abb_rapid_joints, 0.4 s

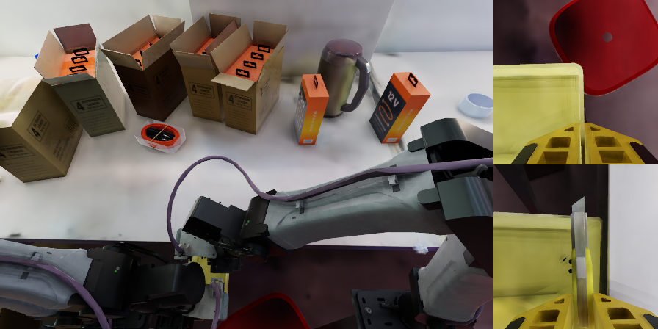R joints 75 107 59 -17 3 -20, 113 85 12, 16 41 -90, 98 3 20, 13. L joints -86 65 12 -13 2 5, 7 109 -23, 0 -41 -91, -100 2 -1, 2. Camera -63 1 546, 62 3 -78, 2 -100 -2
T_ROB_R: MoveAbsJ [75.3,106.9,59.4,-16.6,3.4,-19.7], vmax, fine, tool0;
T_ROB_R: g_MoveTo 13.5;
T_ROB_L: MoveAbsJ [-86.3,64.7,12.3,-13.4,1.8,4.6], vmax, fine, tool0;
T_ROB_L: g_MoveTo 1.8;

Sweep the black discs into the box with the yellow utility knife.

T_ROB_R: MoveAbsJ [75.9,102.7,60.5,-20.9,4.4,-18.7], vmax, fine, tool0;
T_ROB_R: g_MoveTo 0.0;
T_ROB_L: MoveAbsJ [-86.4,64.7,12.3,-12.9,0.7,4.4], vmax, fine, tool0;
T_ROB_L: g_MoveTo 0.0;
